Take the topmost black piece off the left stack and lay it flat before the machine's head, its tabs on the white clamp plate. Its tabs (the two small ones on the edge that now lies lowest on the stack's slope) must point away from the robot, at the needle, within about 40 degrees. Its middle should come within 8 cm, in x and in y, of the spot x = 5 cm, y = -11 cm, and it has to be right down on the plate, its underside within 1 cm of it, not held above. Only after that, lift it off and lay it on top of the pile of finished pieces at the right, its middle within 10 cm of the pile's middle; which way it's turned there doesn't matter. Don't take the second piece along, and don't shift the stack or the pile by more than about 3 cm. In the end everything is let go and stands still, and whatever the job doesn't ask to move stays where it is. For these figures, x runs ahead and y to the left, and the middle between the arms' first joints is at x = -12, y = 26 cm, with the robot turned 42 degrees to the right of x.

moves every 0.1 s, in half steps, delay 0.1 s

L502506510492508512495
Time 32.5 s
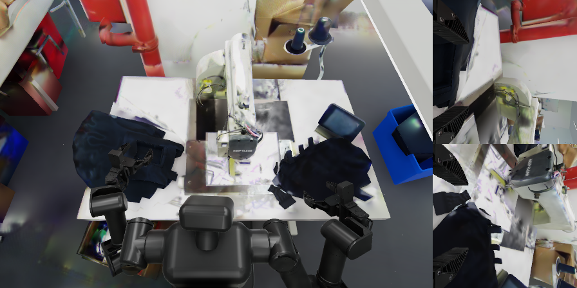C559 R604758345470558576593501537106e592768246 L413760398528527592596498472105e408783277

L503512520484518523495
L504510524482522527490
L504512524482522525491
L506514523480522526488
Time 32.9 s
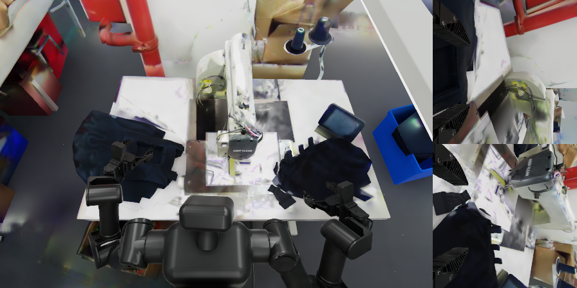C559 R604758345470558576593501537106e592768246 L414762402534544583590510458097e393773285

L504514526480520528492
L504512526482522527489
L506514523482522527492
L504514524480520528490
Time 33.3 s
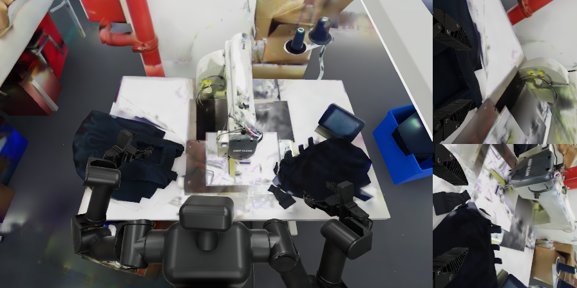C559 R604758345470558576593501537106e592768246 L414765407536559572581519444087e380760293

L504514524480522526493e456400554
L502512524480522528490e469404554
L498514525480520528492
L502512526482520527489
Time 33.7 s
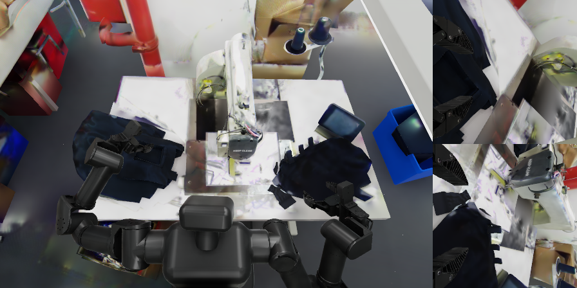C559 R604758345470558576593501537106e592768246 L415768411533575557567524430077e373742304

L500510524482520527492
L502510524482522527489
L502510526482522527492
L502512526482520527489
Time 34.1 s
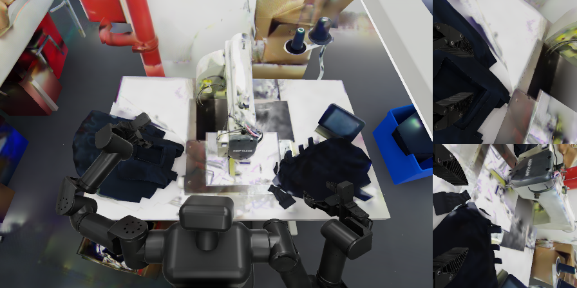C559 R604758345470558576593501537106e592768246 L415771415525588541550525417065e375731317

L502512526482520527492
L502512524480522528489
L500512524480520528492
L500510526482520527490
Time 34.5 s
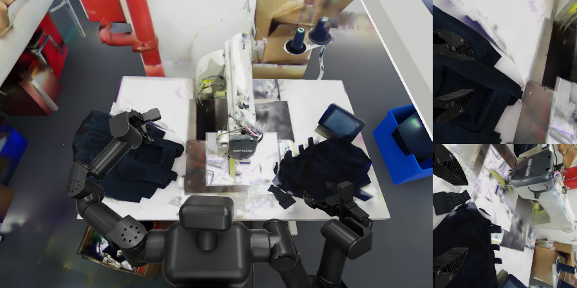C559 R604758345470558576593501537106e592768246 L416774420512596525532520407054e383725328

L500510526482520527493
L498510525482520527489
L498512525482520527492
L498512525482520527489
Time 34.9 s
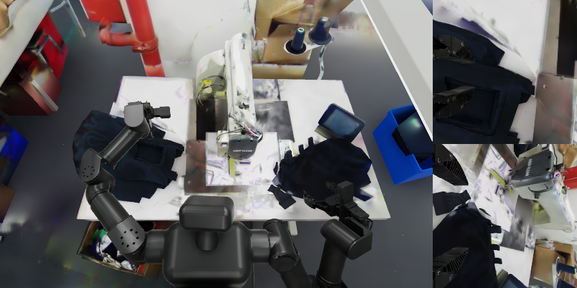C559 R604758345470558576593501537106e592768246 L416776425496599511513512402043e393720338

L498510525480520528492e570466543
L498504514489510516495e543468525
L492500515492508515492
L494506515489512518494
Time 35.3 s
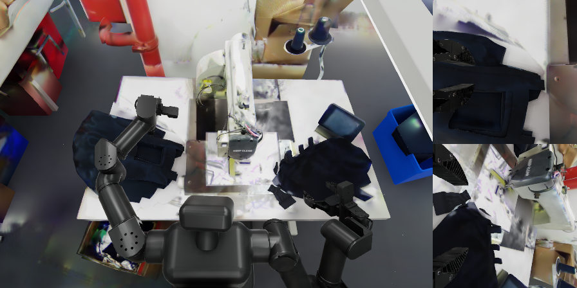C559 R604758345470558576593501537106e592768246 L417778429482598502501502400034e405716346

L500508514489514518495
L497502509493506509500
L495502507493506509493
L498504511492510514494e549488514
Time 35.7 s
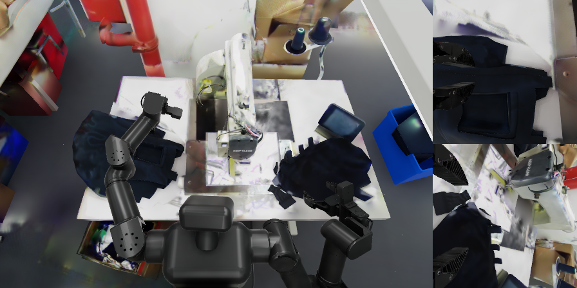C559 R604758345470558576593501537106e592768246 L416779431472596497493495400028e415715349

L502506512491510516495e566492517
L494500513492508515500
L495500507495504507500
L496502501
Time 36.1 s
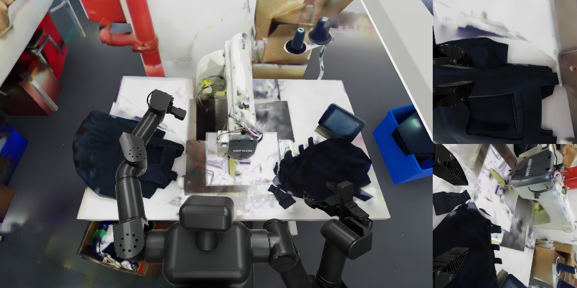C559 R604758345470558576593501537106e592768246 L417780433464593494487488402023e426715352

hold
hold
hold
L495522493496500501500
L489544486492500501500
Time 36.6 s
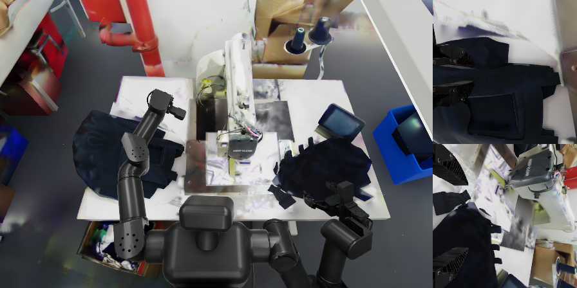C559 R604758345470558576593501537106e592768246 L416780433463593493487487402023e428716352

L487554484490498502500
L490546488492498501500
L492532491494498501500
L491526493
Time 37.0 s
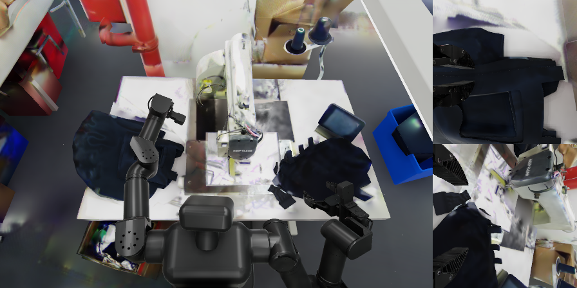C559 R604758345470558576593501537106e592768246 L414789430463592488487482402023e435721353

L493524495
L493522495496500501500
L493516497
L494514499
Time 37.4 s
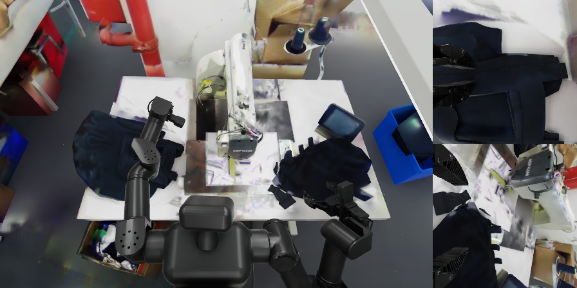C559 R604758345470558576593501537106e592768246 L413794429462592487487481403023e435723352

L492514499
L492514499
L492516499
L494512499
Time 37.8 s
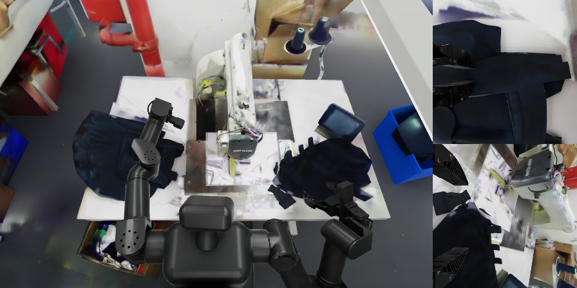C559 R604758345470558576593501537106e592768246 L413796429462592487487481403023e435724352

L494508499
L494506501
L494506501
L496506501
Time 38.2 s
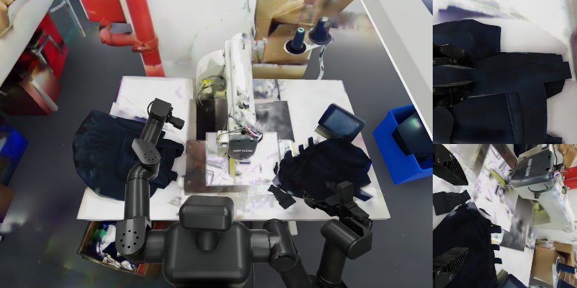C559 R604758345470558576593501537106e592768246 L412796429462592487487481403023e435725352

L496506501
L496506501
L496506501
L496506501
L496506501
L496506501
L496506501
L496506501
L496506501
L496506499500500500478
L496506499500500500478
L496506499500500500485
L495506497498500500492
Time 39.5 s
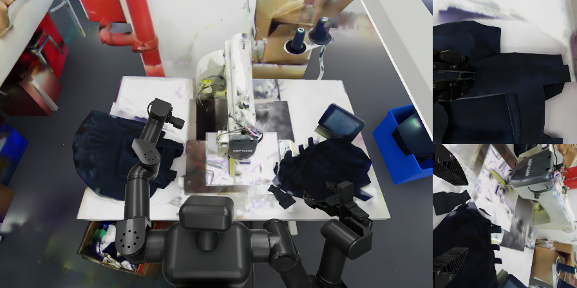C559 R604758345470558576593501537106e592768246 L412796429462592488487481403009e435725352

L495504497498500500492
L495504497498498500492
L495504497
L495504497
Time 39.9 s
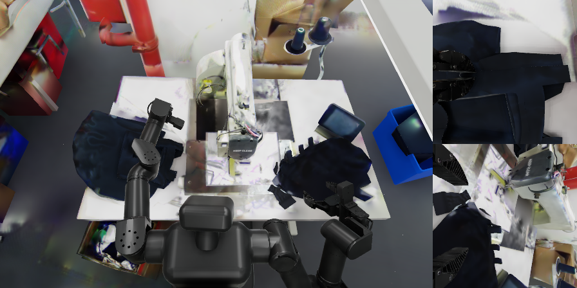C559 R604758345470558576593501537106e592768246 L412797429463592487487481403009e435725352

L495504497
L495504497
L495502497
L495502497
L495502497
L495502497
L495502497
L495502497
L495502497
L495502497
L495502497
L506482501
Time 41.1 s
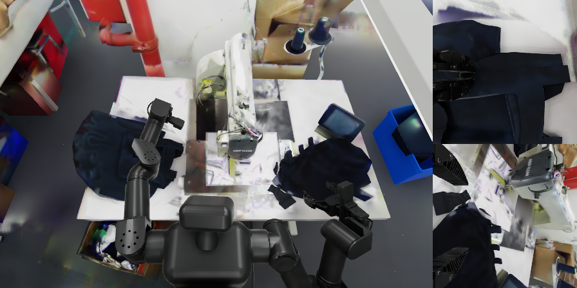C559 R604758345470558576593501537106e592768246 L412797429463592487487481403009e435724352

L515460504
L521442505
L523434504
L521426482497494492492e412440495
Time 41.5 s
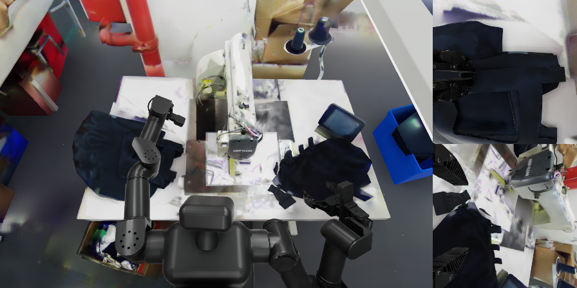C559 R604758345470558576593501537106e592768246 L414789428462591485488479403009e434721352

L518418460493490485492e387432489
L510408441489488484492e393430482
L521408442489488484492
L527416443491482485492
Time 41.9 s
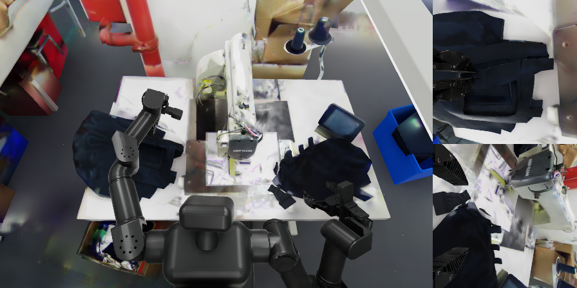C559 R604758345470558576593501537106e592768246 L418774419473593475494472404009e418709350

L522416439494474489492
L528420438496468489492
L534424437496466489492
L538428437496468489492
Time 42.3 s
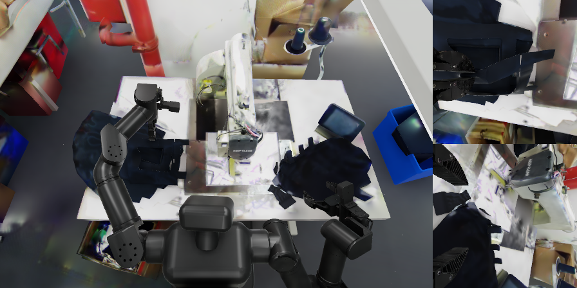C559 R604758345470558576593501537106e592768246 L424760405491593465511466407009e411693345

L540428436496468489492
L540428436496468489492
L540428436496466487492
L523454466499480492492
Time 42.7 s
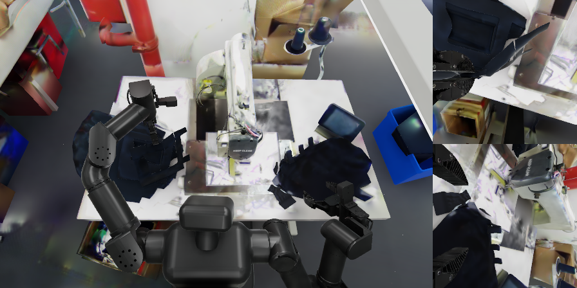C559 R604758345470558576593501537106e592768246 L433746391509591460530460414009e407681339

L507482493e502480489
L502496500
L498494502
L500494502
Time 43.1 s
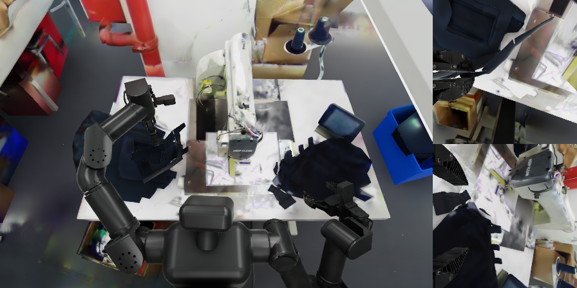C559 R604758345470558576593501537106e592768246 L435743388513591460534458416009e406678336

L502496502
L502496502
hold
hold
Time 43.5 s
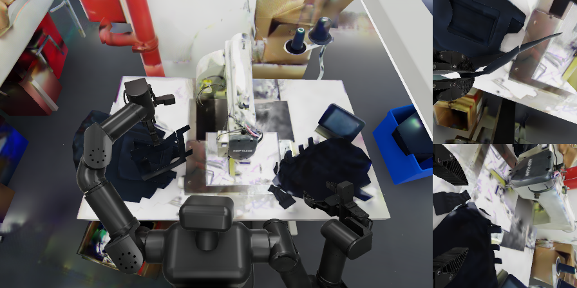C559 R604758345470558576593501537106e592768246 L435742388513591461534459416009e406677336

hold
hold
hold
hold
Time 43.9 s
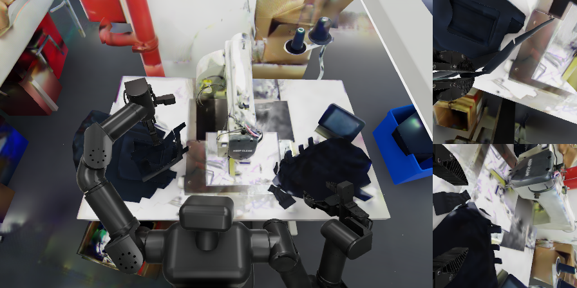C559 R604758345470558576593501537106e592768246 L435742388513591461534459415009e406677336

hold
hold
hold
hold
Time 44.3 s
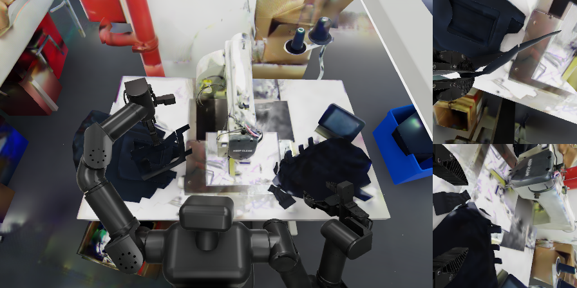C559 R604758345470558576593501537106e592768246 L435742388513591461534459415009e406677336

hold
hold
hold
hold
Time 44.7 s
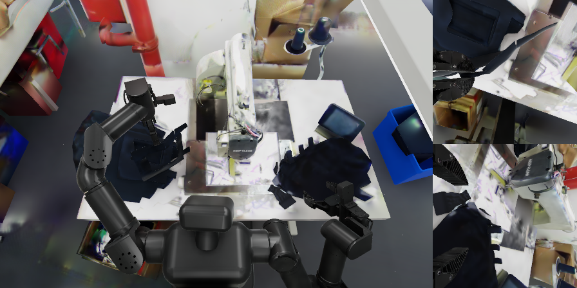C559 R604758345470558576593501537106e592768246 L435742388513591461534459415009e406677336

hold
hold
hold
hold
